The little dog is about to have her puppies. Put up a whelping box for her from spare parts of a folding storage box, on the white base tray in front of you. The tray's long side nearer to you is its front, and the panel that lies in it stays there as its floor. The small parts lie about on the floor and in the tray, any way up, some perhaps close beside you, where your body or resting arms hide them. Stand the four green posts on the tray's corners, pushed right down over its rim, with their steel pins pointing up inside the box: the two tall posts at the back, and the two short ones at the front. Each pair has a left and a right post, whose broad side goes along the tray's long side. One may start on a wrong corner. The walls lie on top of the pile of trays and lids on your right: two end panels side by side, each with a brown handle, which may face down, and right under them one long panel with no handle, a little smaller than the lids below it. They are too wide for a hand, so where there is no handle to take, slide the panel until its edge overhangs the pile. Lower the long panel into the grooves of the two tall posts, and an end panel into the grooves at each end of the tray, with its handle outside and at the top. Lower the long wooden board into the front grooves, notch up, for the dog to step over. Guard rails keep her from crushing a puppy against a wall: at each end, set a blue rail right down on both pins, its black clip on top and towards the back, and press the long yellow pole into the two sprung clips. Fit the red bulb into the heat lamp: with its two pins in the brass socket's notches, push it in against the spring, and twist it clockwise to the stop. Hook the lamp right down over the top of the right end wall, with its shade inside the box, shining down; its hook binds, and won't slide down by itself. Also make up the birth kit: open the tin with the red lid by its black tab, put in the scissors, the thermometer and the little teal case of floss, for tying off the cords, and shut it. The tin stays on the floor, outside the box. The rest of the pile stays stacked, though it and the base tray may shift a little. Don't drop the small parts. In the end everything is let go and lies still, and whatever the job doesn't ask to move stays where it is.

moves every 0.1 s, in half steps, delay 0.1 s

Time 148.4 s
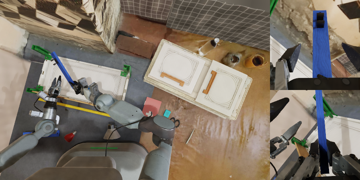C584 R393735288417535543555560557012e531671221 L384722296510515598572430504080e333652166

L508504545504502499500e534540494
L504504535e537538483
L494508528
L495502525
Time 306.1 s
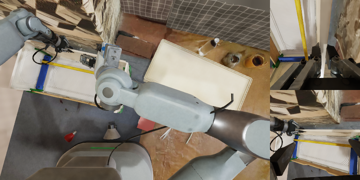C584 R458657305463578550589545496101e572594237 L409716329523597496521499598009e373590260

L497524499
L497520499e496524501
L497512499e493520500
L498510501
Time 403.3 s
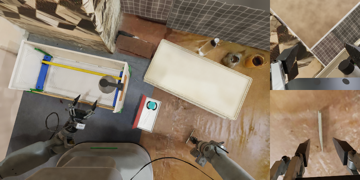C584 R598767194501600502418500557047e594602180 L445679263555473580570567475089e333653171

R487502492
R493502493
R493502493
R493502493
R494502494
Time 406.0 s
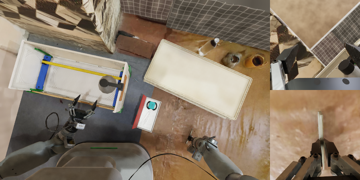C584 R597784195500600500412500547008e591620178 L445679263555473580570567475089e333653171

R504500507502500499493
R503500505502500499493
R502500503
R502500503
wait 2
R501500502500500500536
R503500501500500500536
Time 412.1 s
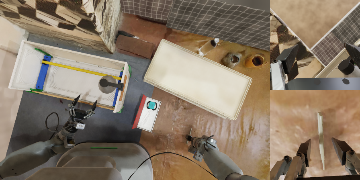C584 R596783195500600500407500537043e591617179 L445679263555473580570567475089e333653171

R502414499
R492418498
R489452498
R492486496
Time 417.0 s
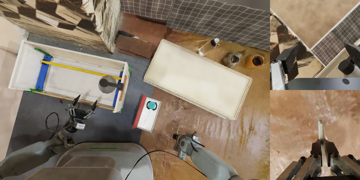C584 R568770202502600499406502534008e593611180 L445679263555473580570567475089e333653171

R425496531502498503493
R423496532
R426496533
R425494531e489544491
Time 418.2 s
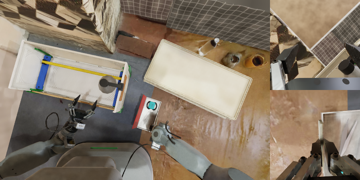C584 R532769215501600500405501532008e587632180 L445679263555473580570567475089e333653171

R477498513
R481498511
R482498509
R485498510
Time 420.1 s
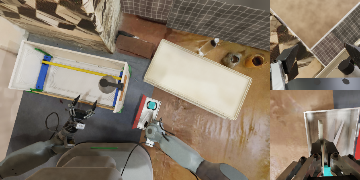C584 R525772218500600501405500532008e583639180 L445679263555473580570567475089e333653171

R502530499
R502530496
R505518497
R503516498
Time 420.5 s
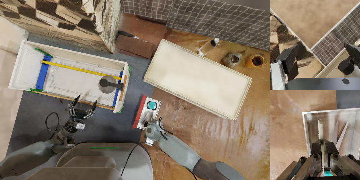C584 R525777218500600500405500532008e582643181 L445679263555473580570567475089e333653171

R501518497
R501518497
R503518498
R502518499
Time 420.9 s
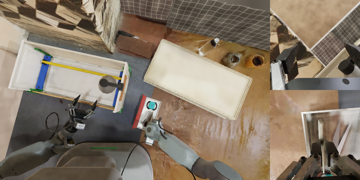C584 R525780219500600500405500532008e581644181 L445679263555473580570567475089e333653171

R502518496
R502510496
R502506496
hold
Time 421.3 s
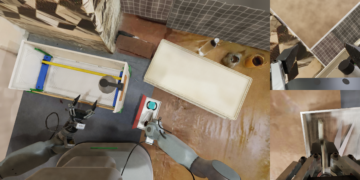C584 R525782219500600500405500532008e580645181 L445679263555473580570567475089e333653171

hold
hold
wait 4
R500500500500498500515
R500500500500498500515
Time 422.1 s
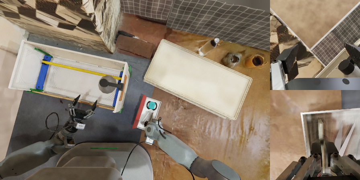C584 R525782218500600500405500532009e580646181 L445679263555473580570567475089e333653171

R500500500500500500512
hold
hold
hold
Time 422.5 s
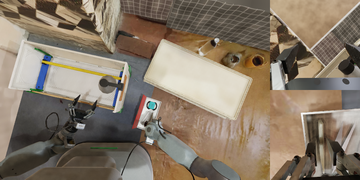C584 R525783218500600500405500531022e580645181 L445679263555473580570567475089e333653171

hold
R500470500
R500440500
R498424504
R495422503
R494452502
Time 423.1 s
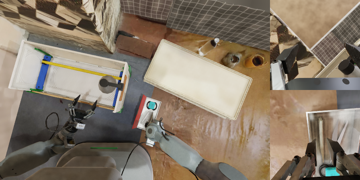C584 R526772218500600500405500532022e584639181 L445679263555473580570567475089e333653171

R496482501
R499498498
hold
hold
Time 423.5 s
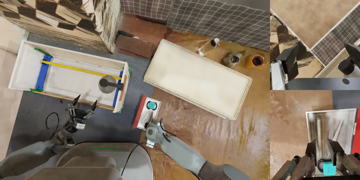C584 R525768218500600500405500531022e585636181 L445679263555473580570567475089e333653171

R496488505498514504540
R490476514494530509540
R487470523495534511535
R488470525497534509516
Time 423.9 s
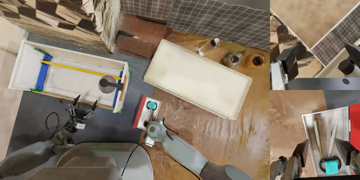C584 R523765219495600497411497545057e586635180 L445679263555473580570567475089e333653171

R488472522497532509506
R487472521496532512500
R486472522496534512500
R488472522495534511500
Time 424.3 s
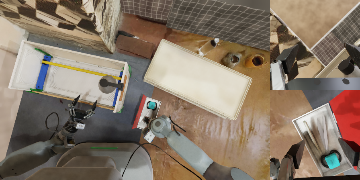C584 R520759223486599496425492566068e587631180 L445679263555473580570567475089e333653171

R486470522496534512500
R488470522498534511500
R487472521495532511500
R484472520495532511500
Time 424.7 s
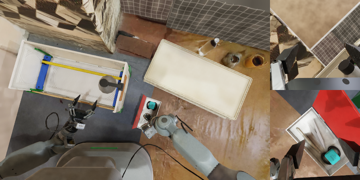C584 R517753226477597496445490583068e589627179 L445679263555473580570567475089e333653171

R488472522495534511500
R488472518495534511500
R487472521497534509500
R486472519496532512500
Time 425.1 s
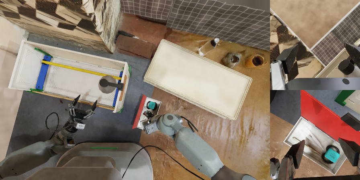C584 R514748230468595499469490595068e590624178 L445679263555473580570567475089e333653171

R486472519496532512500
R489472519495534511500e503486486
R486472519495534511500e503486486
R487472521495534511500
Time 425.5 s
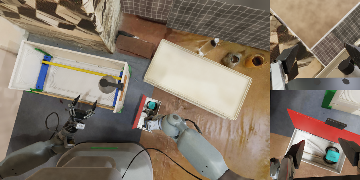C584 R511742234460592505495493600068e591620176 L445679263555473580570567475089e333653171

R488472518495532511500
R488472518495532511500
R487472516495532511500
R488472518495532511500
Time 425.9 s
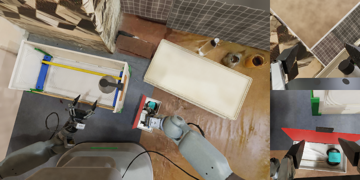C584 R508736238455588512520498598068e592616175 L445679263555473580570567475089e333653171

R492484510497518507500
R499494503
R500498500
hold
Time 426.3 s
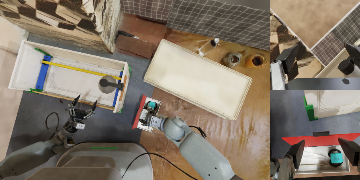C584 R507734239453587515531501595068e592615175 L445679263555473580570567475089e333653171

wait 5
R491520504
R484538508
R484542506
R489534505
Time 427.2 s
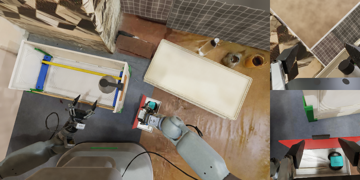C584 R504738240452587515531500595068e591621174 L445679263555473580570567475089e333653171

R491528504
R491524501
R496518501
R496516501
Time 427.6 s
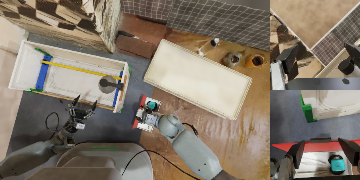C584 R502742242452587516531500595068e588628173 L445679263555473580570567475089e333653171

R496516501
R494518499
R494518499
R496514498
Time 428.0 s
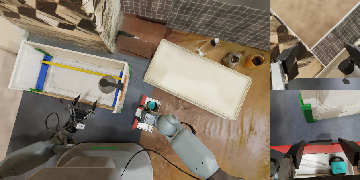C584 R501745242452587516531500595068e587631173 L445679263555473580570567475089e333653171

R499510498498500501495
R501506497498500501495
R501504497500500500490
R499502498500500500490
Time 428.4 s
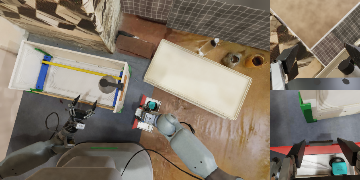C584 R500746242452586516531500595063e587632173 L445679263555473580570567475089e333653171

R498502497500500500490
R499502498500500500490
R499502498500500500490
R499502498500500500490
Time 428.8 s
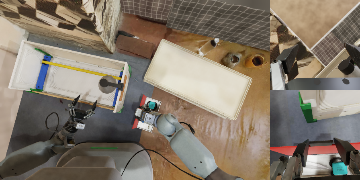C584 R500746242452586516531500595049e587632173 L445679263555473580570567475089e333653171

R500502500500500500490
R502500499500500500490
R502500499500500500495
R500500500500500500495
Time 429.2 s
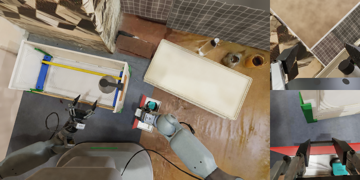C584 R500746242452586516531500595044e587632173 L445679263555473580570567475089e333653171

R502500499500500500495
R502500499500500500505
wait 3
R530498492
R558494483
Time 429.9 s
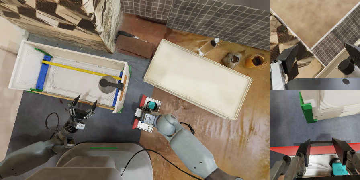C584 R501746241451586516531500595044e587631173 L445679263555473580570567475089e333653171

R559496484
R559504484
R565510483
R562514485
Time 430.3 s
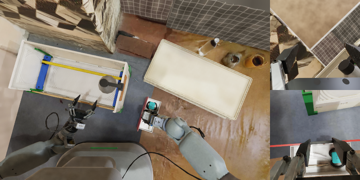C584 R512745237451586515531500595044e590621173 L445679263555473580570567475089e333653171

R562524485
R564532484
R562532485
R558540485
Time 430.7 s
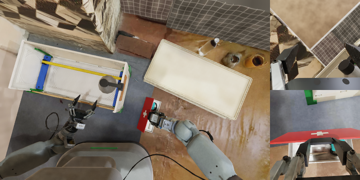C584 R523749234451586516531500595045e592616173 L445679263555473580570567475089e333653171

R555548485
R547544488
R538550489
R535558491
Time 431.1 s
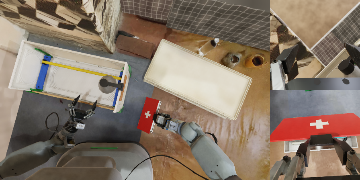C584 R532758231452586516531500595045e591619171 L445679263555473580570567475089e333653171

R530554492
R521544496
R515540497
R511536498
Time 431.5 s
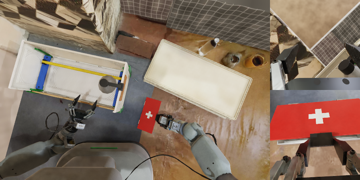C584 R537767230452586516531500595045e588627169 L445679263555473580570567475089e333653171

R507528500
R504522499
R503520501e489524491
R503518501e489522491
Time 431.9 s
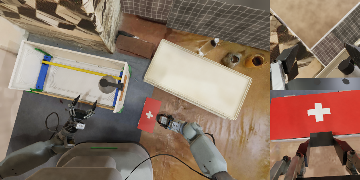C584 R539773229452586515531500595045e586632169 L445679263555473580570567475089e333653171

R501516502
R501514502
R501514502
R499510503
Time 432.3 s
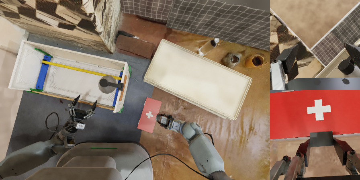C584 R539776229452586515531500595045e585635168 L445679263555473580570567475089e333653171

R499506503
hold
hold
hold
R499500503500500500524 L475494488
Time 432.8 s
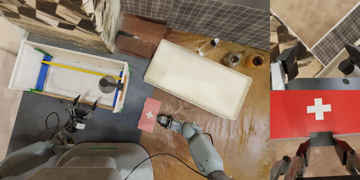C584 R539777229452586515531500595044e584636168 L445679263555473580570567475089e332652171

R499500503500500500524 L449488474
R498500501500500500518 L447490471
R511478495500500500505 L448488470
R523454492 L443484468
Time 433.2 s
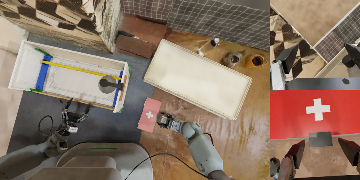C584 R539776229452586515531500595067e585635168 L436678259554473580570567475089e327645170

R527450494 L448488472
R517446496500500500534 L449488471
R514440493500500500534 L443486468
R515444497500498500524 L448490470
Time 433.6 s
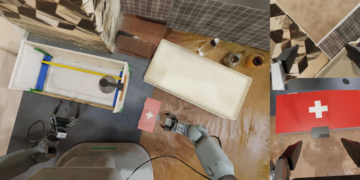C584 R545766227453587515532501595086e589624169 L424675253554473580570567475089e322633170

R508442494501498502507 L448490470
R505438497 L448488470
R505444497 L452492472
R498464497 L473496482
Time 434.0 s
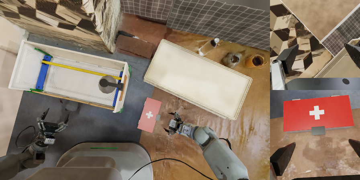C584 R548755227453587516532500595101e593609174 L413672247554473580570567475089e318623170

R499470496 L490500492
R501468497 Le501496487
R501472494 Le500498486
R497478492
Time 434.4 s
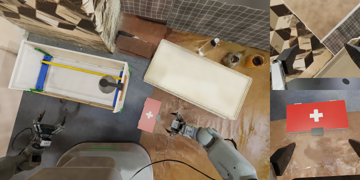C584 R549748227453587516532500595101e594600179 L410672245555473580570567475089e317620170

R497482492
R498484497
R498484497
R498484497
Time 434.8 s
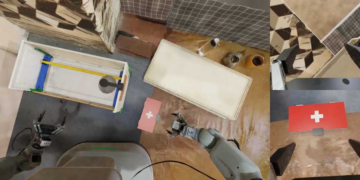C584 R550745226452587516531500595101e594595183 L410672245554473580570567475089e317620169

R498484494
R497490495
R497496495
R496498498 Le502500489
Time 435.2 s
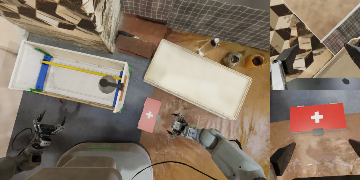C584 R550742226452587516531500595101e593592185 L410672245554473580570567475089e317620169

R496498498 Le501500490
R497498499
hold
hold
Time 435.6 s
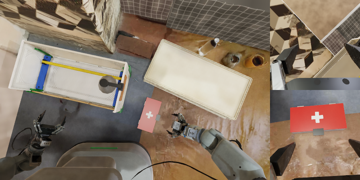C584 R550742226452587516531500595101e593592185 L410672245555473579570567475089e317620168

hold
hold
hold
hold
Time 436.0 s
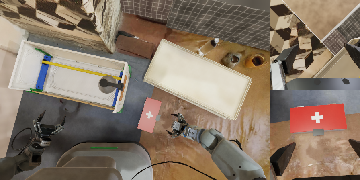C584 R550742226452586516531500595101e593591185 L410672245554473580570567475089e317620168

hold
hold
hold
hold
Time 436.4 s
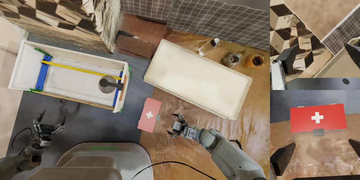C584 R550742226452586516531500595101e593591185 L410672245554473580570567475089e317620168

hold
hold
hold
hold
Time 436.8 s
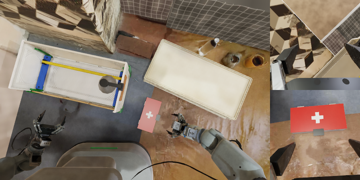C584 R550742226452586516531500595101e593591185 L410672245554473580570567475089e317620168

hold
hold
hold
hold
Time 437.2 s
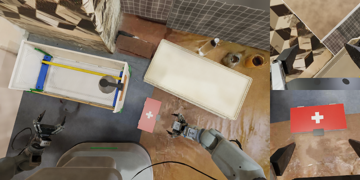C584 R550742226452586516531500595101e593591185 L410672245554473580570567475089e317620168

done
